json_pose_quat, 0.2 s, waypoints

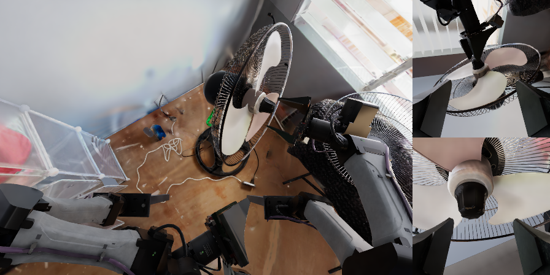R 268 -199 223, 44 84 -31, -89 38 -25, 79. L 18 -82 241, 47 -86 -18, -12 14 -98, 87. Camera 57 -9 726, 27 2 -96, 2 -100 -2
{"right": {"position": [0.268, -0.199, 0.223], "rotation": [0.538, -0.507, 0.632, 0.233], "gripper": 0.079}, "left": {"position": [0.018, -0.082, 0.241], "rotation": [0.146, -0.204, 0.741, -0.622], "gripper": 0.087}}

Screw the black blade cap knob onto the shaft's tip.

{"right": {"position": [0.266, -0.226, 0.224], "rotation": [0.535, -0.543, 0.627, 0.163], "gripper": 0.080}, "left": {"position": [0.018, -0.083, 0.241], "rotation": [0.146, -0.204, 0.742, -0.622]}}
